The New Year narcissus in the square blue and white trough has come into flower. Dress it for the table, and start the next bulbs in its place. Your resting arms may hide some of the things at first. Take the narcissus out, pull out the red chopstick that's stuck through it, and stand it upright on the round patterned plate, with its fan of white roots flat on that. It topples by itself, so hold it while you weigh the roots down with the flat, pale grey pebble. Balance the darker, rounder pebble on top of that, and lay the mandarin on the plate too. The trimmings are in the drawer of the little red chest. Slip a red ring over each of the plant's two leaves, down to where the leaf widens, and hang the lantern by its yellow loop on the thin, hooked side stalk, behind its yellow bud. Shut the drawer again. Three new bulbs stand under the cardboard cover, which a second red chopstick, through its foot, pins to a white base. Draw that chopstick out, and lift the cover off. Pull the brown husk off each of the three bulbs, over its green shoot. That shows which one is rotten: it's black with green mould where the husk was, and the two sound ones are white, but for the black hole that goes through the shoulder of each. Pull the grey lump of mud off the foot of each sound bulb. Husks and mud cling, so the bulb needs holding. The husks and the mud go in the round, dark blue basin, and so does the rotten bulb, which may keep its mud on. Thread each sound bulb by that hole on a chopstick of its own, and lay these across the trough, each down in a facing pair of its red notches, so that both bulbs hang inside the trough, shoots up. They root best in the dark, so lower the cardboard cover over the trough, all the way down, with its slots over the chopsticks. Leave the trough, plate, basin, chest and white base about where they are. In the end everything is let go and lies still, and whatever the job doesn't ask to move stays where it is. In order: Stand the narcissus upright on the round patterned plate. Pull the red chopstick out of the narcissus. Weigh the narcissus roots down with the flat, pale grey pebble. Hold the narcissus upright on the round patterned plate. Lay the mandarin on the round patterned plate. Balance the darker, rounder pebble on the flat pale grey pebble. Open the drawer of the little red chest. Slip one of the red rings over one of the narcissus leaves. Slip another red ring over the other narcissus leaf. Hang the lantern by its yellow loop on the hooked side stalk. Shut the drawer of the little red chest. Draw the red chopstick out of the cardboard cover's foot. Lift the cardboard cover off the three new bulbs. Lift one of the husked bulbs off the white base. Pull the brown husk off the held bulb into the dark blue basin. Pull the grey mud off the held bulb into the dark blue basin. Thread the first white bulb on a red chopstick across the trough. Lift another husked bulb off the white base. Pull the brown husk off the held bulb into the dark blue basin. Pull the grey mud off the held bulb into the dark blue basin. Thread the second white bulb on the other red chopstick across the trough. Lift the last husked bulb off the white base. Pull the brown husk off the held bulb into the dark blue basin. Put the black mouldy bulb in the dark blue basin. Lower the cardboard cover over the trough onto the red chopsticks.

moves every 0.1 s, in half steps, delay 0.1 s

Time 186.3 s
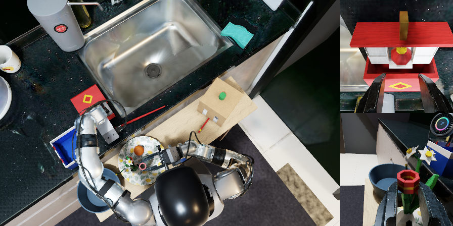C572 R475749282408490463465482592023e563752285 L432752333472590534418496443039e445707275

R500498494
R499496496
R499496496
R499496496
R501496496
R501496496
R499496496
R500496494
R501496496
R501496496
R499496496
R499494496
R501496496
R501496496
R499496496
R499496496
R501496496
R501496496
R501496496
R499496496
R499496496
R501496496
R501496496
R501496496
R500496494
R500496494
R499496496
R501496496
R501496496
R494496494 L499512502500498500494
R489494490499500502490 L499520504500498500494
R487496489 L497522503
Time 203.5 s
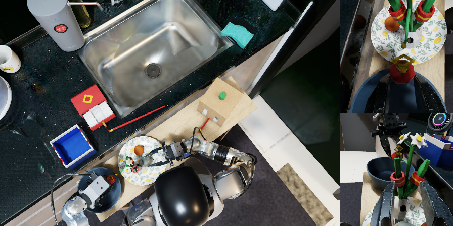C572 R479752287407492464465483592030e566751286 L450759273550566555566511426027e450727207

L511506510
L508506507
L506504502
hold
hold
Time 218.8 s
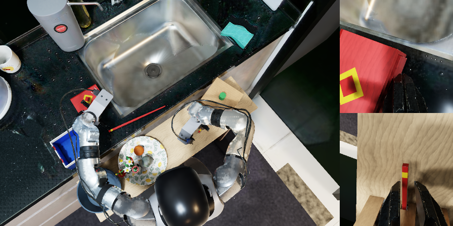C572 R536789329519598490421521558017e558718312 L437760343516578561579527445000e441726271

R503504497 L492484504
R503502497 L494484504
R503502497 L494484506
R504504495 L494484506
R503504497 L492484504
R503502497 L494484504
R503502497 L494484504
R503502497 L494484506
R503502497 L494484506
R503502497 L492486504
R503502497 L494484504
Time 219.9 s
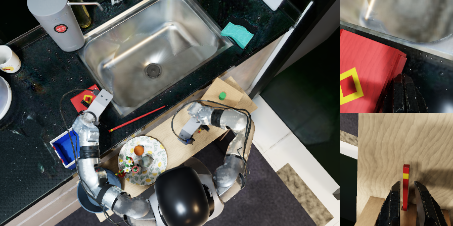C572 R536789329519598490421521558017e558718312 L437760343516578561579527445000e441726271

R503502497 L494484506
R503504497 L492484504
R503502497 L492484504
L492484506
L494484506
L492484504
R501502498500502500483 L494484504
R501502498501502498483 L494484504
R501502498500502500494 L494484506
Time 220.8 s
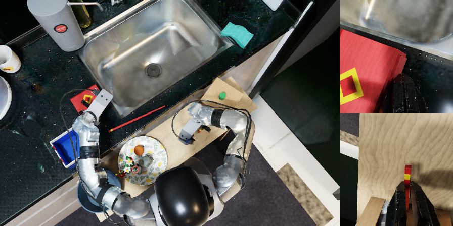C572 R536789329519598490422522558006e558718312 L437760342516578561579527445000e441726271

R501500498500500500494 L494484506
R501500498500500500494 L492486504
L492484504
L494484506
L494484506
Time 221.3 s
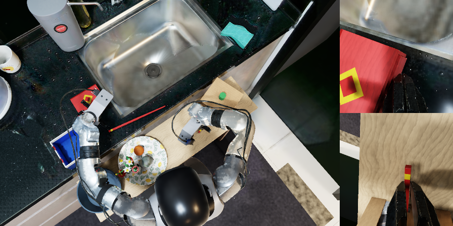C572 R536789328519598490422522558006e558718312 L437760343515578561579527445000e441726271

L492484504
L492484504
L492484504
L494484506
L494484504
L492484504
L494484506
L492484506
L492484504
L494484504
L494484504
L492484504
L492484504
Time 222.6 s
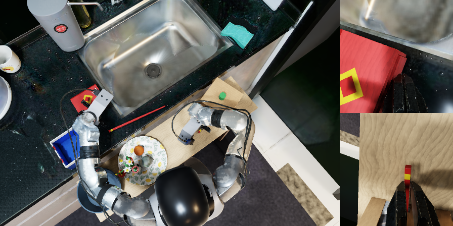C572 R536789328519598490422522558006e558718312 L437760343515578561579527445000e441726271

L492484506
L492484504
L492484504
L494484504
L492484504
L492484504
L494484506
L494484506
L492484504
R492500493 L507466487
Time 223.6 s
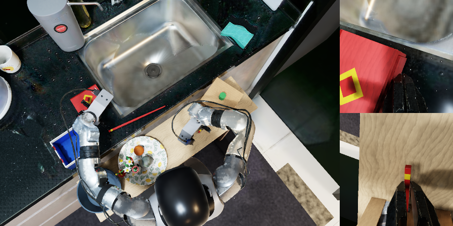C572 R536789328519598490422522558006e558718312 L437760343516578561579527445000e440726270

R488500485 L519446471
R478500471 L536428464509496493500
R471500462 L551418469514494484500
R469500462 L547424476517492483500
R465500456 L538422469525494477500
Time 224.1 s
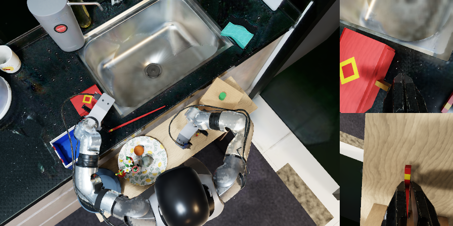C572 R533789323520597490422522559006e556719312 L443750335516575564583525449000e437726263

R458498449 L534420463531496473500
R454498444 L534414459535502468500
R454496444 L535414461537506466500
R453494446 L528416457536508464540
R453494447 L525416452534510463540
